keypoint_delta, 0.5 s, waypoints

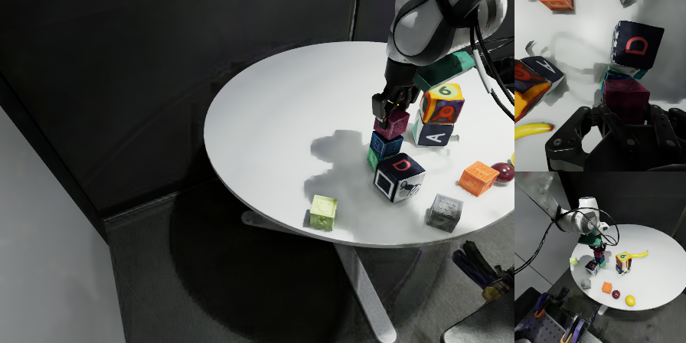R 277 507 639, 0 100 0, -86 0 -52, 49. Camera 655, -6 71 70, 100 9 0

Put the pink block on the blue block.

R499505500466499479535500521
